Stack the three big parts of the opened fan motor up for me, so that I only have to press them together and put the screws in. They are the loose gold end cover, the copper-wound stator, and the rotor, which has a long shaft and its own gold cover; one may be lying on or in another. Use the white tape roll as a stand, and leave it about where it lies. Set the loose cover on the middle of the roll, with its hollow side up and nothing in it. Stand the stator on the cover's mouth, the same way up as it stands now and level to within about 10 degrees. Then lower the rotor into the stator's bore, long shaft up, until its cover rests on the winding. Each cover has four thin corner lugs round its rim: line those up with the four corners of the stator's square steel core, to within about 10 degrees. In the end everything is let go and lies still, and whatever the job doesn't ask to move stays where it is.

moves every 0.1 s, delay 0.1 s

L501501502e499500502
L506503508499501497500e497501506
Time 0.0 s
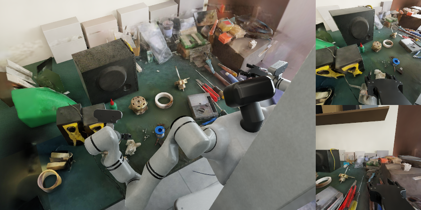C551 R614714490444526579581498558064e646708377 L458718387504582557600500492065e480689319

L512506518499503494500e493501513
L518509526498504493500e491502520
L524511532496505492500e489502527
L530512537495507491500e488501533
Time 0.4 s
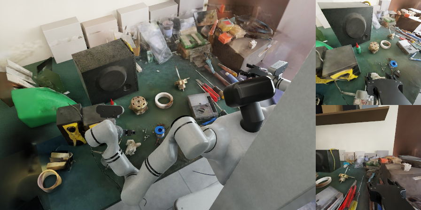C551 R614714490444526579581498558064e646708377 L465722395515584553599490487065e477690326

L534513539493507491500e488500539
L538514539491508492500e488498544
L541515537489509495500e490495548
L541515535487508498500e492491551
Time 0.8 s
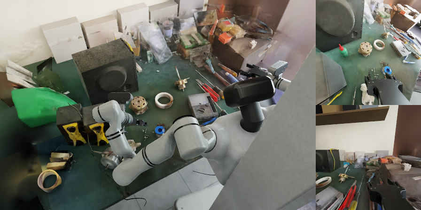C551 R614714490444526579581498558064e646708377 L480728410530588538595476480065e473688342

L538514531485508502500e494488553
L533513527485508506500e498484555
L526512524486507511500e502481554
L518510522488505515500e506478552
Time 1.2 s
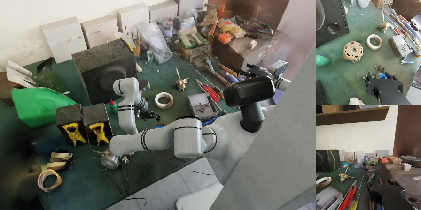C551 R614714490444526579581498558064e646708377 L494735420526596514595478477065e472683363

L509506522490504519500e509475550
L500502522493503522500e513473547
L492497524496501524500e515472543
L486492526499500524500e517471538
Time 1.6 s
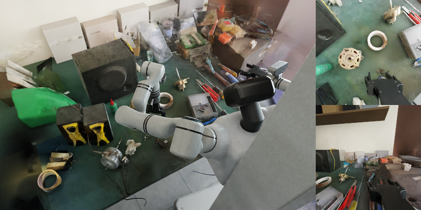C551 R614714490444526579581498558064e646708377 L493737428492600501597508477065e477671383

L483486528502500524500e518471534
L481480529504499524500e519473529
L481477528506499521500e518475524
L483477526507499518500e516479518
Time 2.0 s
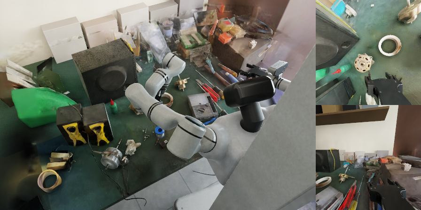C551 R614714490444526579581498558064e646708377 L486731437464593505591536480065e483663393

L486479522506499515500e513483514
L490482517505499511500e511487510
L495489510504500506500e506492505
L498495504502501503500e502497502
